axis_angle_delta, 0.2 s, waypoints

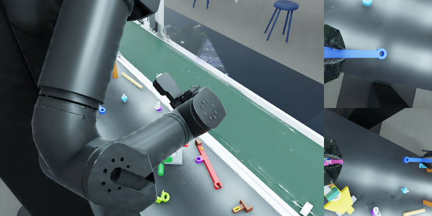R 121 -133 134, -16 60 -78, 96 27 1, 7. L 14 231 79, 7 -23 -97, -97 -23 -2, 16. Camera -169 -601 717, 42 62 -66, 83 -56 0

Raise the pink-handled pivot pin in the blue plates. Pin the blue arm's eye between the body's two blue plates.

right position: -0.2 -0.2 -0.1; rotation: -0.94 -0.07 0.35 0.3; gripper: 0.0
left position: 0.0 0.0 0.0; rotation: 0.30 0.94 -0.17 0.2; gripper: 0.0
